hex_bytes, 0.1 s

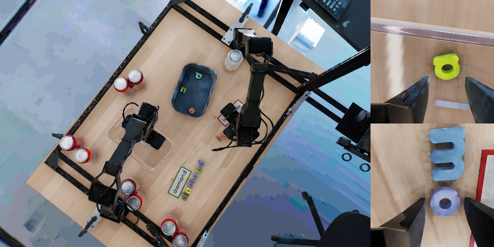R 238 1205 125, 1 100 0, -67 0 75, 33. L -167 1184 81, -1 100 -2, 84 0 -55, 31. Camera 1218, 1 99 11, 100 -1 0

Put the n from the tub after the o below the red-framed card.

7FF7FE7A080080E7EE99B8008008008008008009DF
